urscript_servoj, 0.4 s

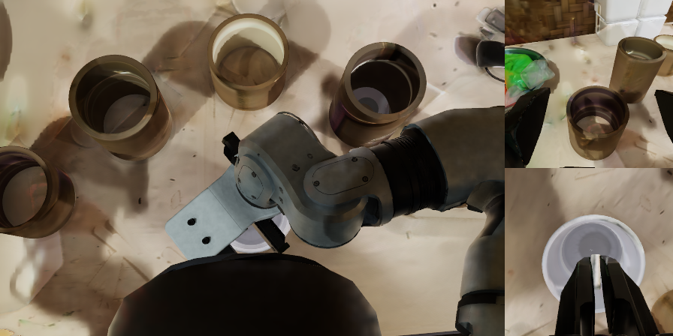R joints -86 -31 68 -34 9 68 72, 172 14 99, -15 21 -97, 83 56 -1, 5. L joints 11 17 78 -42 -22 49 -82, 157 283 181, 91 -33 -25, -34 -94 2, 82. Camera 112 6 710, 17 -1 -99, -6 -100 0
servoj([-1.5015, -0.5477, 1.1942, -0.5875, 0.1531, 1.1835, 1.2622]) # right
rq_move(238) # right
servoj([0.1839, 0.2912, 1.3653, -0.7255, -0.3881, 0.8569, -1.4347]) # left
rq_move(0) # left

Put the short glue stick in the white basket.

servoj([-1.3692, -0.5131, 1.3154, -0.4576, 0.0657, 1.0449, 1.1456]) # right
rq_move(255) # right
